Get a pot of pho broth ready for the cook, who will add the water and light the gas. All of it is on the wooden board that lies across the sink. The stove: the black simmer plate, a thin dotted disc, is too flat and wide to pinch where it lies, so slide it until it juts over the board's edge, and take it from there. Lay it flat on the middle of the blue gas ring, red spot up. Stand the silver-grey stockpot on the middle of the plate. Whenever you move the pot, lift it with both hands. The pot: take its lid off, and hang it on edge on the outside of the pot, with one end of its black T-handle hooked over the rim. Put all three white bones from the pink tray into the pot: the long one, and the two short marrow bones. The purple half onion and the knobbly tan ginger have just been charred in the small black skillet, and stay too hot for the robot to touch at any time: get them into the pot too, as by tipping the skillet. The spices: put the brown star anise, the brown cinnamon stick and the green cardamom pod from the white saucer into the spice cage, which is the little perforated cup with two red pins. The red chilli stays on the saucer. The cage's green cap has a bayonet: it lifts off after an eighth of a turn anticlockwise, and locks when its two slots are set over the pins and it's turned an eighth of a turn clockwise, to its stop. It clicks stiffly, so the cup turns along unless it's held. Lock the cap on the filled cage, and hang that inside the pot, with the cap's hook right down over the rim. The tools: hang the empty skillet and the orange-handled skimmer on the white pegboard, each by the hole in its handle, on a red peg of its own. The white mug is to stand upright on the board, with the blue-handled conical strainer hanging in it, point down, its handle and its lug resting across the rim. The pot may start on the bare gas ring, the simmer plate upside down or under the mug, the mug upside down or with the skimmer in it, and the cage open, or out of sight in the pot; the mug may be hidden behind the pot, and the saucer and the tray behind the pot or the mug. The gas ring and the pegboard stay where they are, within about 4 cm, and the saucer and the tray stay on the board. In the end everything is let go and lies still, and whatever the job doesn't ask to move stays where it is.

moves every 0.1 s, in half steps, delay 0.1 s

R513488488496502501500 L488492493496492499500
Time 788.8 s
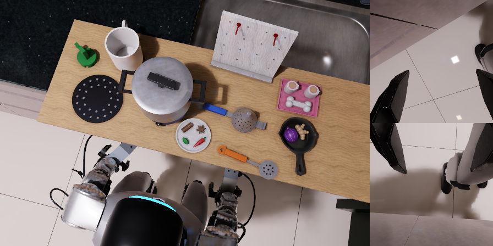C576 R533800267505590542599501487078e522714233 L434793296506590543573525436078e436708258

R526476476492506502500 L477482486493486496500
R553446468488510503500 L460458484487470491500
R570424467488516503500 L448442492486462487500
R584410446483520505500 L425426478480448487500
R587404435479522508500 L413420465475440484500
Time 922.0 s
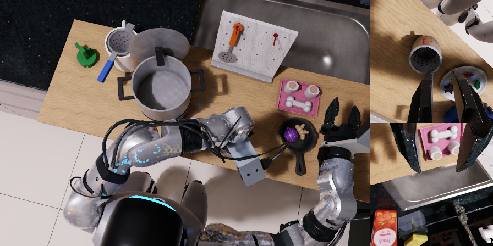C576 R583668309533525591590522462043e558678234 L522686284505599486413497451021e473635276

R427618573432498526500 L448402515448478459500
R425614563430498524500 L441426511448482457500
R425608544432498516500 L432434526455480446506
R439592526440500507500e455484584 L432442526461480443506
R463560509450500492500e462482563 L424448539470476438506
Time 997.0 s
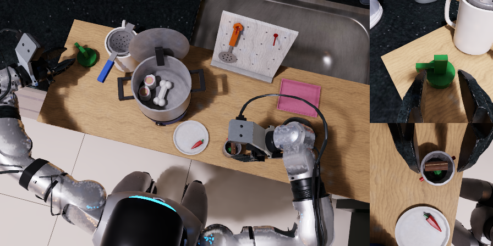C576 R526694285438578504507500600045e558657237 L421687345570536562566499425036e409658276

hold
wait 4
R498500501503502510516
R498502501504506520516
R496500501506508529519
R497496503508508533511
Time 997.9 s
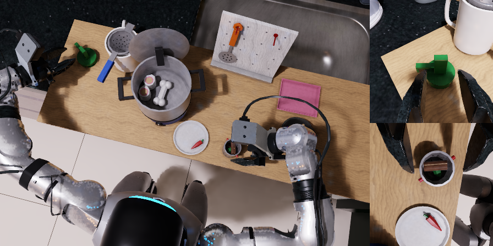C576 R526695284433574505509501600062e558658236 L421687345570536562566499425036e409658276

R497500505510510541506 L510508507
R497506505509512545500 L519516515
R497512505510514549500 L525522520
R497514505512514549500 L523522521
R499516504510514543500 L518520520e510528514
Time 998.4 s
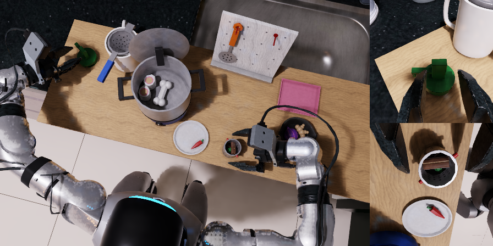C576 R525698284414549515518501598071e559663234 L425690348571535561566498425036e410660278

R499514504511512537500 L518520520e510528514
R501518504507508523500 L516512520
R501520504505504511500 L516508520
R501514502 L510510512
R500506500 L506502507
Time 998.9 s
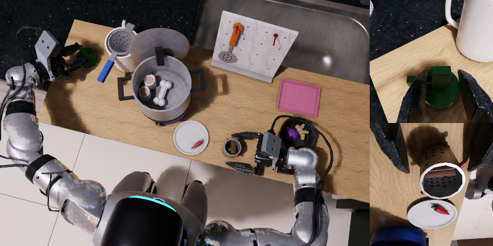C576 R525703285407531522523500597071e560669234 L429694352570536561566499425036e412665280

R500502500500500500460 L501500502500502500464
R499500498498500501460 L502500501500502500464
R499502498498500501460 L502500499500502500478
R501500498498500501460 L502500499500502500481
R501500498498500501460 L502500499500502500481
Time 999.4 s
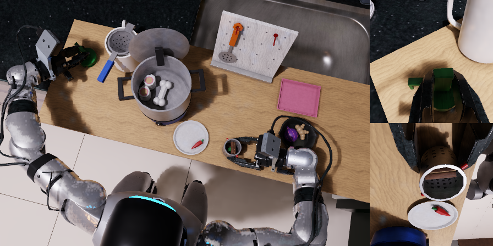C576 R525703285407530522523500597044e559669234 L428694352570536562566499425019e413666281

R501500498498500501460 L502500499500500500481
hold
hold
hold
hold
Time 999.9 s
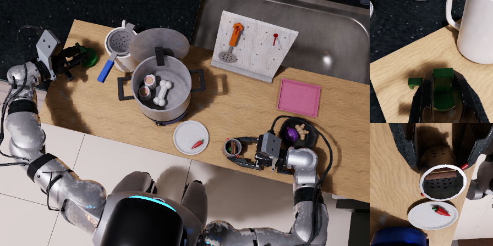C576 R525703285407530522523500597044e560669234 L429694352571535561566499425019e412665281

R501500502500514500490 L493480490
R499498504500526500490 L484458480
R500498506500534500490 L491452448507518504490
R495498506501534502490 L514462425514536504490
R495498506501534502490 L536476396521554502490
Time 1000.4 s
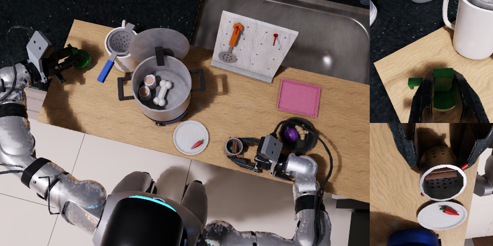C576 R526703286413531539541500591044e560666229 L426688344574537557560503420019e409660276

R495498506501534502490 L547482380527562499490
R493498506501532502490 L565492371521566488490
R495500506500534500490 L569492372517562480490
R495500506500534500490 L580494375500554471490
R495502504500532500490 L585496377486546467490
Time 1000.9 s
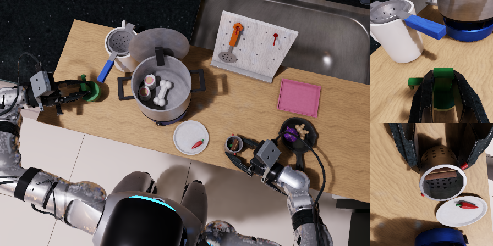C576 R527703288427531561565501576044e559662223 L439687317594524522520509403019e405656268

R495502504502532499490 L596494387471540465490
R494502502502532499490 L602492393463534467490
R494502502502532499490 L611490401464530475490
R492502500500530500490 L614490405465528481490
R493502498500518500490 L621484409477528486490
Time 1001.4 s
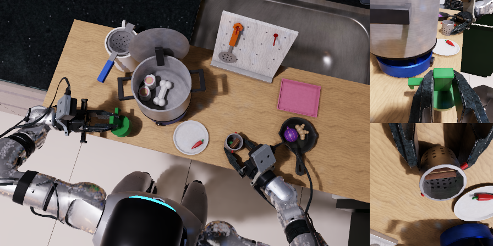C576 R527703290446531578582500557044e558659219 L461685296600504496497485401019e404654266

R493502496 L623480413487526489490
R494502495 L626474416498524492490
R494502493 L625474420505522496490e503554526
R494502493 L624474427512518499490e512568540
R494502493 L620472434517514501490
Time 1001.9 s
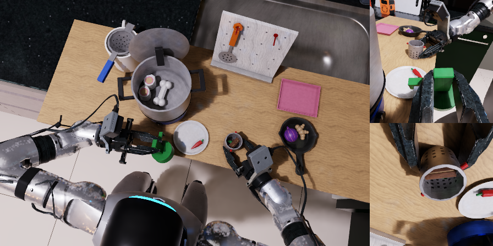C576 R527703290449531580584500554044e557658219 L486681282599498483483480403019e406659271

R494502493 L614470446526506503490
R494502495 L603486454521500508490
R496502495 L591494468518492513490
R496502495 L582498481517486516490
R496502495 L566506498512474519490
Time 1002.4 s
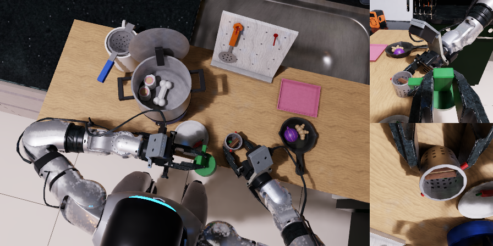C576 R527703290449531580584500554044e557658219 L512675273598506483483498401020e420670286

R496502495 L555510509511468522490
R496502495 L536516525505460524490
R496502495 L525520535501456525490
R496502495 L517522545495450524490
R496502495 L515522552493448525490
